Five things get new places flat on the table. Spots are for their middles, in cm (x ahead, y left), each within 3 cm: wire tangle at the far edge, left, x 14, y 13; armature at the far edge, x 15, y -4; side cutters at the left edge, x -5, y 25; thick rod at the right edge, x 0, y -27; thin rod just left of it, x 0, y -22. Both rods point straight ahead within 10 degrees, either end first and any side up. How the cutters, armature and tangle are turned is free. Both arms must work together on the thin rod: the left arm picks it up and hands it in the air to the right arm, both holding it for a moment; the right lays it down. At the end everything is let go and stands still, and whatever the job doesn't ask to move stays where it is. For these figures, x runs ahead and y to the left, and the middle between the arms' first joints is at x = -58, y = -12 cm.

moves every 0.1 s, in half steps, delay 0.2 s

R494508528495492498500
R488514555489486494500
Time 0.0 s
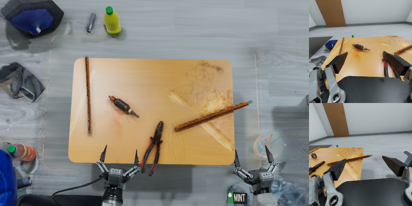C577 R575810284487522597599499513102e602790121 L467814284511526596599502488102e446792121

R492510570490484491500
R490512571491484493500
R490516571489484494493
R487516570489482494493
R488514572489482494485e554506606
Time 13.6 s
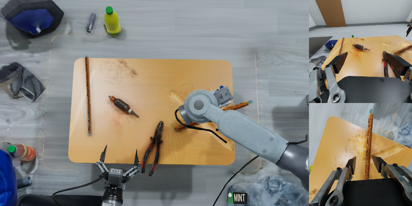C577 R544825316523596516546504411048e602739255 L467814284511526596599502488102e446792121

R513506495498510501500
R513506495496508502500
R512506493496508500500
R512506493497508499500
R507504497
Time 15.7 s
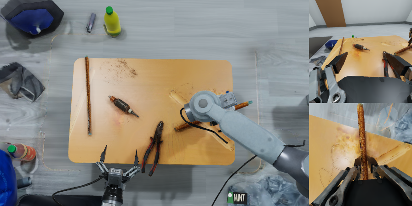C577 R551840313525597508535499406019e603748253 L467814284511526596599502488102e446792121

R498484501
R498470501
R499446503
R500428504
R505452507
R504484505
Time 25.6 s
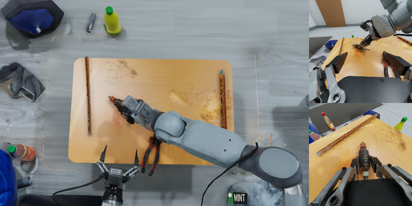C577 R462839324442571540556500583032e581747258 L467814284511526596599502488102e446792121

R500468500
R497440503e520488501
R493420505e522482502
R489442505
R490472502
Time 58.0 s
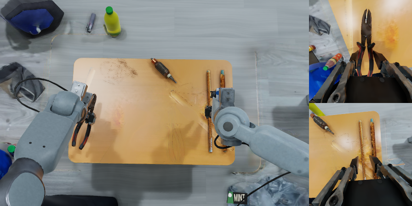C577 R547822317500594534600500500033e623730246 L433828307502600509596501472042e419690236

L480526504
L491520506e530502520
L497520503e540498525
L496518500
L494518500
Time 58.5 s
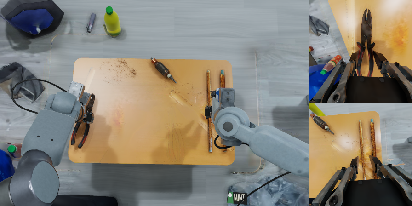C577 R547822317500594534600500500033e623730246 L431836309503600509596500472042e426692243

L499516503
L501514502e523504514
L502514504e526502515
L496510502
L496506500500500500520
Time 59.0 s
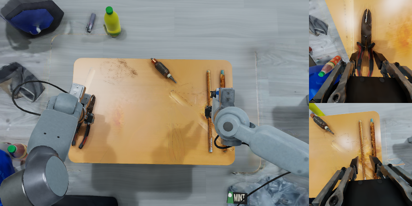C577 R547822317500594534600500500033e623730246 L430840309502600509596500472042e431693246

L501500502500500500520
L501500502500500500517
L500500500500500500506
hold
hold
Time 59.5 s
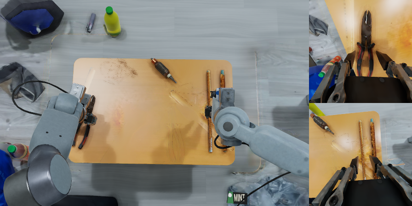C577 R547822317500594534600500500033e623730246 L430841309502600509596500472060e432694246

L500480500
L500458500
L500444500
L500444494
L500448485500500500505
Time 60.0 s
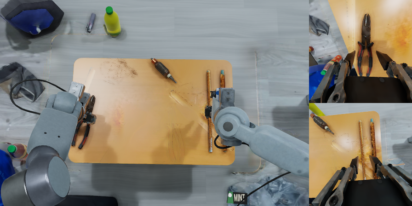C577 R547822317500594534600500500033e623730246 L430835309502600509596501472061e432690245

L499450477500500500505
L500460463500500500508
L499468455500500500506
L500484468
L500496489
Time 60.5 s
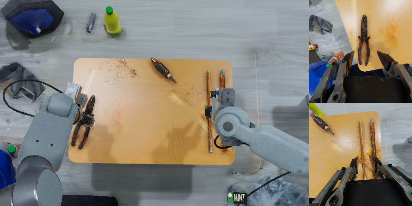C577 R547822317500594534600500500033e623730246 L430823304502600509596501472068e431680238

Le508498503
hold
hold
hold
hold
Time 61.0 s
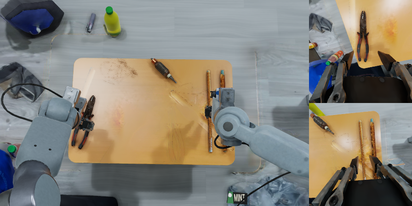C577 R547822317500594534600500500033e623730246 L430822301502600509596501472070e431677236

hold
hold
hold
hold
hold
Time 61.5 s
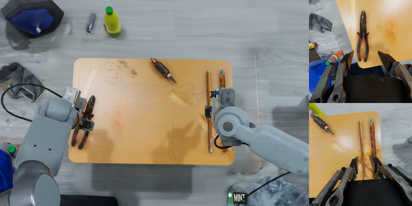C577 R547822317500594534600500500033e623730246 L430822301502600509596501472070e431677236

hold
hold
hold
hold
hold
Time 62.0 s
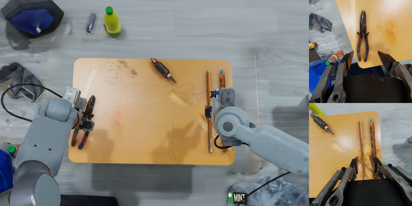C577 R547822317500594534600500500033e623730246 L430822301502600509596501472070e431677236

hold
hold
hold
hold
hold
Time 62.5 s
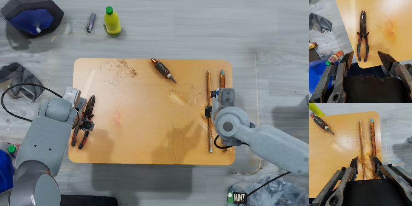C577 R547822317500594534600500500033e623730246 L430822301502600509596501472070e431677236

done
